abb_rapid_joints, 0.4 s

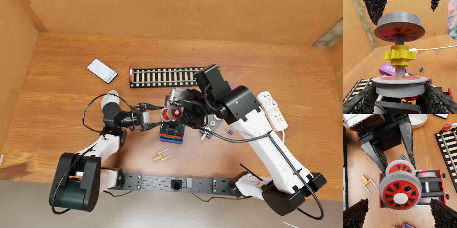R joints 37 85 92 -69 -24 -39, 239 5 282, 9 58 -81, 99 -16 0, 65. L joints -5 80 19 56 75 18, 248 68 204, 17 -99 -2, -96 -16 -24, 47. Camera 28 31 901, 31 1 -95, 5 -100 1
T_ROB_R: MoveAbsJ [36.7,85.4,91.9,-68.8,-24.2,-39.2], vmax, fine, tool0;
T_ROB_R: g_MoveTo 65.3;
T_ROB_L: MoveAbsJ [-4.6,80.4,19.2,56.4,75.2,18.4], vmax, fine, tool0;
T_ROB_L: g_MoveTo 47.2;

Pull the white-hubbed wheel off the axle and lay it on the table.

T_ROB_R: MoveAbsJ [38.1,86.1,90.1,-65.9,-23.1,-37.4], vmax, fine, tool0;
T_ROB_R: g_MoveTo 65.0;
T_ROB_L: g_MoveTo 29.9;
